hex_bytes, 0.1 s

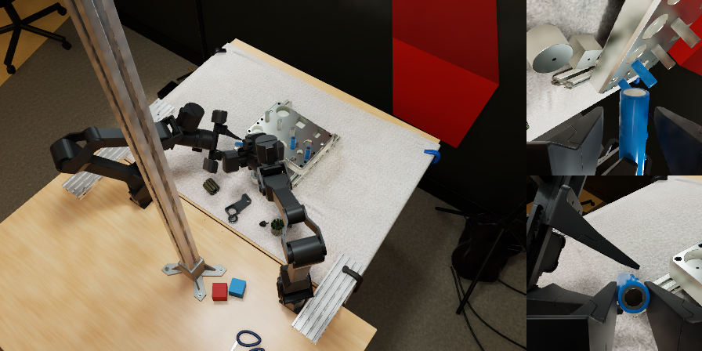R -60 1059 764, -44 41 80, 90 22 39, 15. L -81 1079 786, 87 47 14, 19 -59 78, 34. Camera 1217, 0 85 53, 100 0 0

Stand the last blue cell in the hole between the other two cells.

84282B7727ED7C57D9FFF8158017577E183C7EF9B6
